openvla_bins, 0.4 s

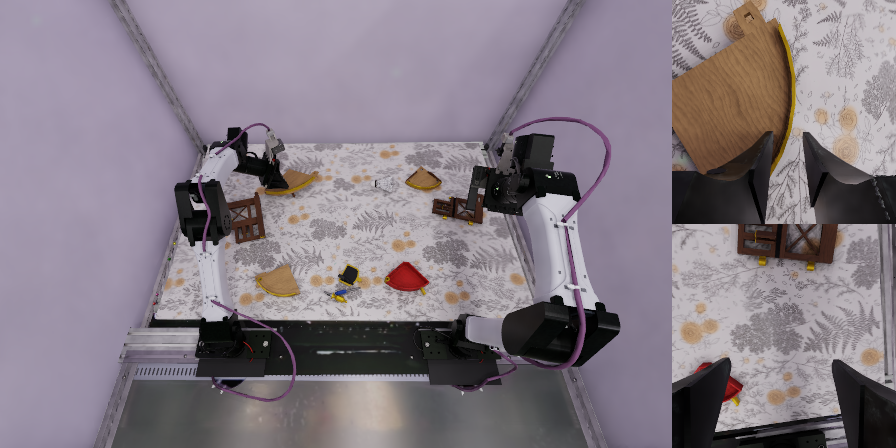R 386 -46 746, 13 -6 99, 98 16 -12, 83. L -175 -141 995, 83 10 55, 39 61 -69, 25. Camera 858, -2 -51 -86

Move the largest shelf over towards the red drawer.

128 128 128 128 128 128 255 127 128 128 128 128 129 73
